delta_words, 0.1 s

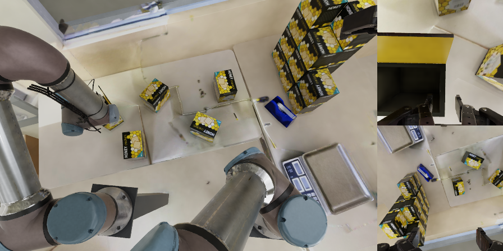R 339 352 297, 2 89 46, -100 -2 8, 88. L -496 1039 367, 6 100 1, 60 -2 -80, 40. Camera 1192, -3 95 30, 100 3 0

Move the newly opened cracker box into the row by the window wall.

L right 2 down 9 away 3 cw 1 close 1
